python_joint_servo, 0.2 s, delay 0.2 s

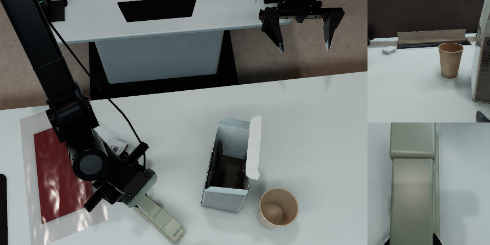R joints 19 122 81 -7 -17 -19, 494 -81 26, 49 48 -73, 69 -72 -1, 25. L joints -2 3 1 3 3 2, 252 284 158, 100 -7 -4, -7 -100 -2, 88. Camera 713 -12 951, -38 4 -93, 11 99 0
right.servo_j([0.334, 2.123, 1.405, -0.119, -0.289, -0.338])
right.gripper.move(0.025)
left.servo_j([-0.033, 0.054, 0.010, 0.050, 0.051, 0.030])
left.gripper.move(0.088)

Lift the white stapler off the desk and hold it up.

right.servo_j([0.291, 2.017, 1.458, -0.322, -0.370, -0.439])
right.gripper.move(0.000)
left.servo_j([0.125, 0.216, 0.126, 0.007, 0.356, 0.061])
left.gripper.move(0.066)
